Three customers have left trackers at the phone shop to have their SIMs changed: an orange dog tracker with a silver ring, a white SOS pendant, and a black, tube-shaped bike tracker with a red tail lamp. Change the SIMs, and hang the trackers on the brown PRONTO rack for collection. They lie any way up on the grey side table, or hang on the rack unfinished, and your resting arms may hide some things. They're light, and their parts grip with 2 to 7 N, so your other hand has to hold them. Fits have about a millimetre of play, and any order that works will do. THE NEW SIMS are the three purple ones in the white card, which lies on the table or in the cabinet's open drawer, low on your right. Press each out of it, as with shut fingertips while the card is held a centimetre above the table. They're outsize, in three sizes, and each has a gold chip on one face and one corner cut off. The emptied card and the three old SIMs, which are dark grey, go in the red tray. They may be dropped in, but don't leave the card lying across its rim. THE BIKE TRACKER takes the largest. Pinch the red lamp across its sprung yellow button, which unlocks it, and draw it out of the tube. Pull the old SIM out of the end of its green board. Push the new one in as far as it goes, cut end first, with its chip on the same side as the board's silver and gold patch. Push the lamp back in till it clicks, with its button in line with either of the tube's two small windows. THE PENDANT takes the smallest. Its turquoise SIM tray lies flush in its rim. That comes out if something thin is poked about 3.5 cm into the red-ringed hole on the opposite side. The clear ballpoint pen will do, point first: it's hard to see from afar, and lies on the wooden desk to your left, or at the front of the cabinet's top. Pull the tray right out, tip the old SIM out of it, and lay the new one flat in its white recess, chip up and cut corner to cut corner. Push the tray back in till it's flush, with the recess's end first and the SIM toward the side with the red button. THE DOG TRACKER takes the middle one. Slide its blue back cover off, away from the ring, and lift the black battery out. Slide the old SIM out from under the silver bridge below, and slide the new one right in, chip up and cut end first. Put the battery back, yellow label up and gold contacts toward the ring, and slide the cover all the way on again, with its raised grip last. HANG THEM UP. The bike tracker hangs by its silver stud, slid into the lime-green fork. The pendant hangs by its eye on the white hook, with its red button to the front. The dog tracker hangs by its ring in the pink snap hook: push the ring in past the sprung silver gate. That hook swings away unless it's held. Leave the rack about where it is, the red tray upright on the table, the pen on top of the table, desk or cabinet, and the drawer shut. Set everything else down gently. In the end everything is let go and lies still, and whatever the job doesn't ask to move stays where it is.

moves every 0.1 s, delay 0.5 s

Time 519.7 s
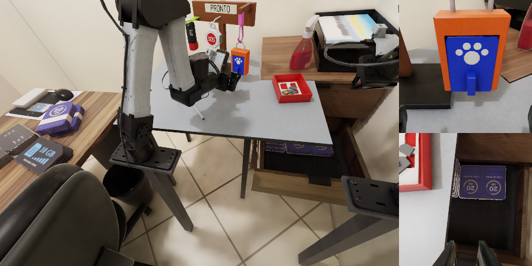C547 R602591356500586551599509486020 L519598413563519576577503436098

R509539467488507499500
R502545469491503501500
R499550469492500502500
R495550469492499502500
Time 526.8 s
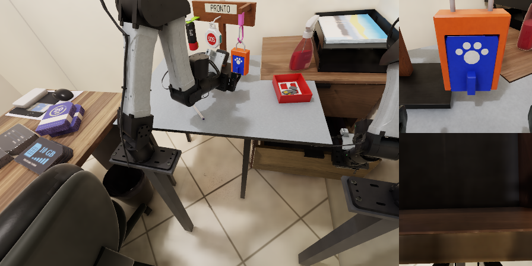C547 R617674349511590542597499476020 L519598413562520576577503436098

R515501557519500496500
R515501555518500496500
R515500553518500496500
R511501542514501497500
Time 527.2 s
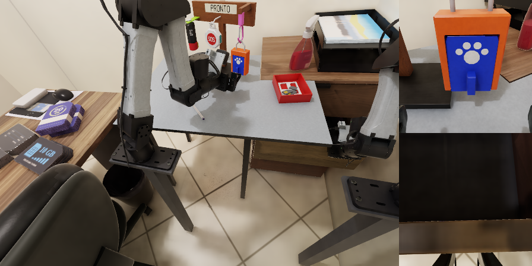C547 R621675365515580557597499476020 L519598413562520576577503436098

R508503531509501498500
R506503523506501499500
R506505519505501499500
R506505519505501499500
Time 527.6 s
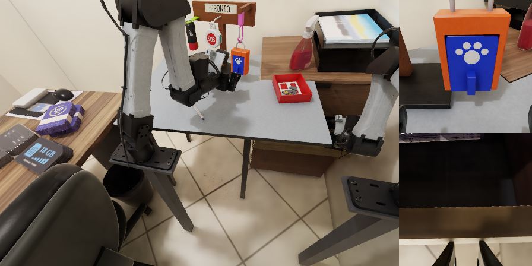C547 R626676381518568571597499476020 L519598413562520576577503436098

R507505520505501499500
R507504521506501498500
R507502522506501498500
R508499523507501498500
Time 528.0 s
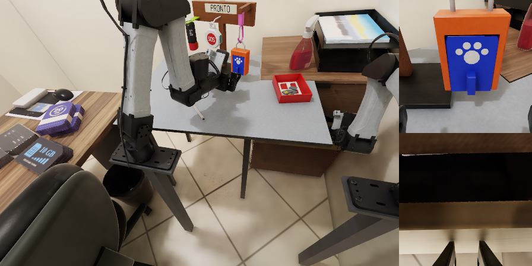C547 R628676391519561577597500476020 L519598413562520576577503436098

R509497523507501498500
R509495522507501498500
R508495519506501498500
R508489519507501498500
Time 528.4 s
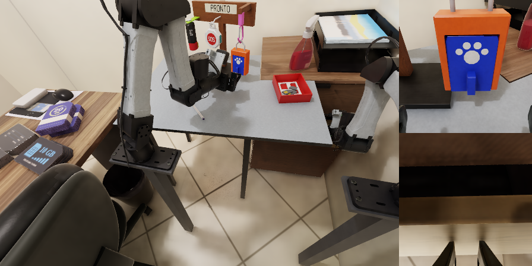C547 R629677394520559579597500476020 L519598413562520576577503436098

R509484520508501497500
R508486518508501498500
R508486518507501498500
R508486518507501498500
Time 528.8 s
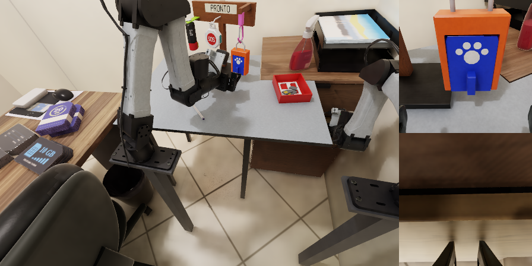C547 R630677398520556580597500476020 L519598413562520576577503436098

R508486518507501498500
R508486518507501498500
R508486518507501497500
R508487517507501497500
R506489513506501498500
R505493508504501498500
R504495506
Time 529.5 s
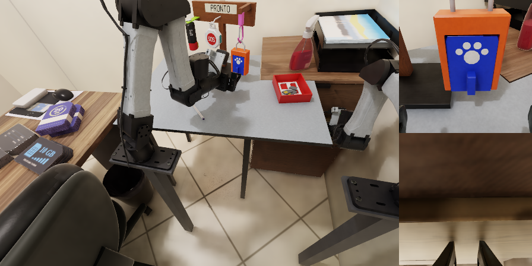C547 R630676399520555581597500476020 L519598413562520576577503436098

R504495506
R504495506
R504495506
R503496506
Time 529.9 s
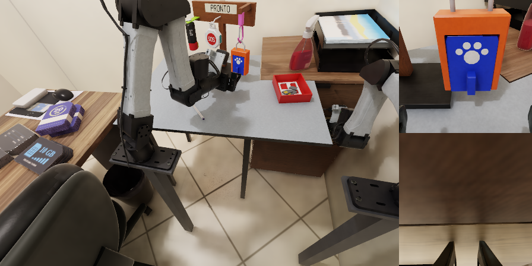C547 R631674402521552583597500476020 L519598413562520576577503436098

R503495506
R504495506
R503495506
R503496506
R503495506
R501490492499500499500
R499484479495500500500
R497480467491501500500
R495484459488501501500
R493492454486500502500
R492499454486500502500
R493502458487501502500
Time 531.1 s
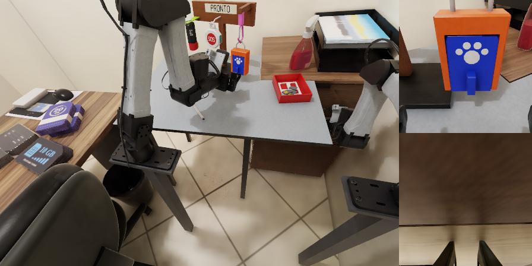C547 R631673401521552583597500476020 L519598413562520576577503436098

R494503462488501502500
R496503466489501502500
R497503470490501502500
R498503473491501501500
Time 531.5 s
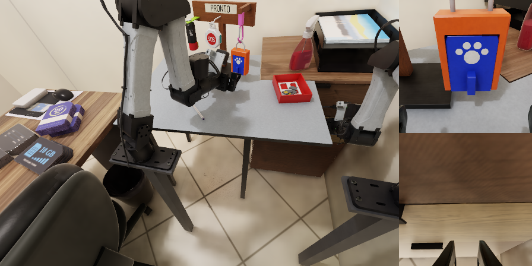C547 R627665391519559578597499476020 L519598413562520576577503436098

R498504475492501501500
R499504475492501501500
R499505477492501501500
R502507482494501501500
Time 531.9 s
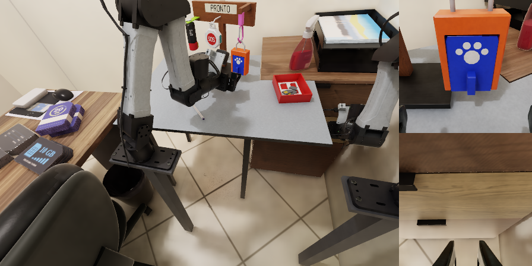C547 R625664385518565574597500477020 L519598413562520576577503436098

R504509486495502500500
R504510487495502500500
R504510487495502500500
R504510486495501501500
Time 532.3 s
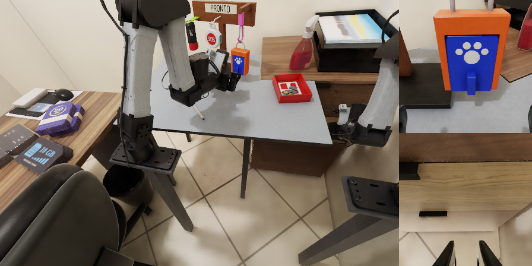C547 R624663381517567572597500477020 L519598413562520576577503436098

R503511484495501501500
R503511484495501501500
R501510486495501501500
R498510487495500501500
R497508489496500501500
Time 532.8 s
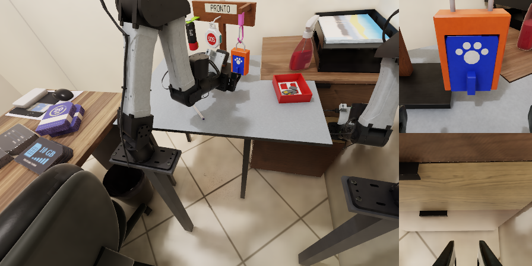C547 R624663382517567572597500477020 L519598413562520576577503436098

R498506491
R499505493
R499504496
R499502498
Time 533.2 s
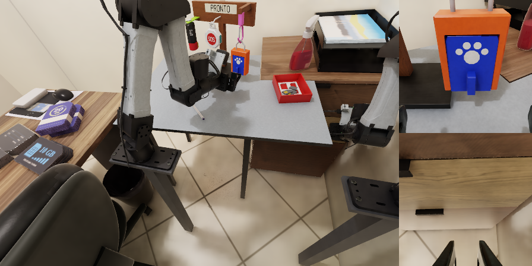C547 R626664380518569570597500475020 L519598413562520576577503436098

hold
hold
hold
hold
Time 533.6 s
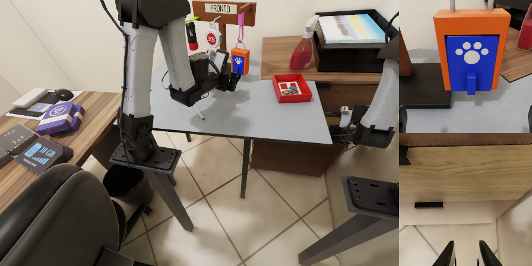C547 R625665378518571569597500475020 L519598413562520576577503436098

hold
hold
hold
hold
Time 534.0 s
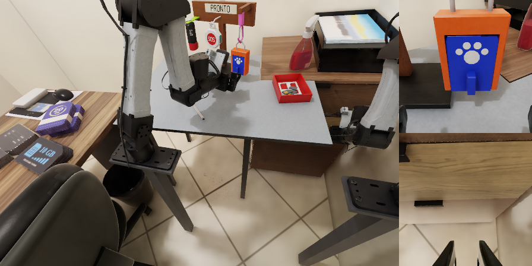C547 R625666378518571568597500475020 L519598413562520576577503436098

hold
hold
hold
hold
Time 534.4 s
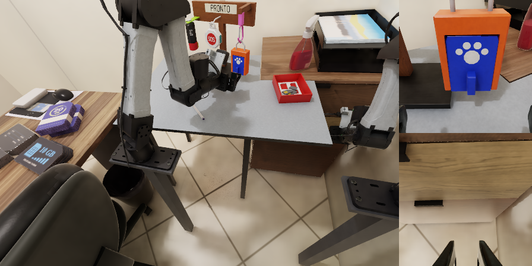C547 R625666378518571568597500475020 L519598413562520576577503436098

hold
hold
hold
hold
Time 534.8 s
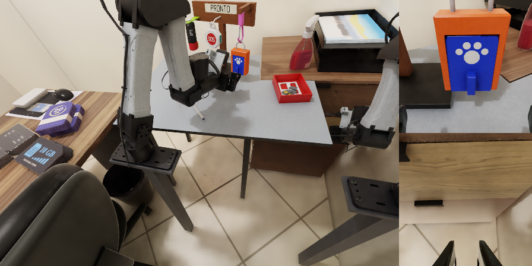C547 R625666378518571568597500475020 L519598413562520576577503436098

done
